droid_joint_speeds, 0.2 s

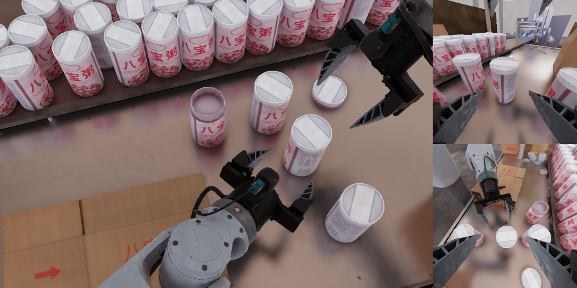R joints -16 -24 13 -80 32 -1 87, 399 -242 211, -13 60 -79, 98 21 0, 81. L joints 71 -66 -25 -105 -31 25 10, 360 -165 88, 52 -75 -42, -82 -57 0, 82. Camera 113 26 797, 41 -12 -90, -28 -96 0

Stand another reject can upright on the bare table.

[0.00, 0.00, 0.00, 0.00, 0.00, 0.00, 0.00, 0.00, -0.18, -0.41, 0.08, 0.64, 0.06, -0.17, -0.10, 0.00]
